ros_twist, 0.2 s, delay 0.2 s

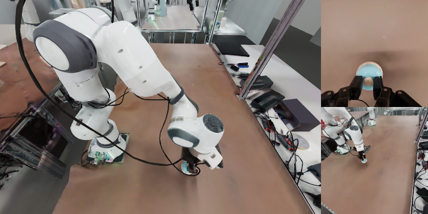R 434 -120 86, -4 1 -100, -7 -100 0, 20. Camera 294 -375 776, -2 69 -72, 100 3 0

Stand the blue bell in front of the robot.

twist: {linear: {x: -0.047, y: 0.135, z: -0.005}, angular: {x: 0.02, y: -0.03, z: 0.00}}
gripper: {position: 0.000}
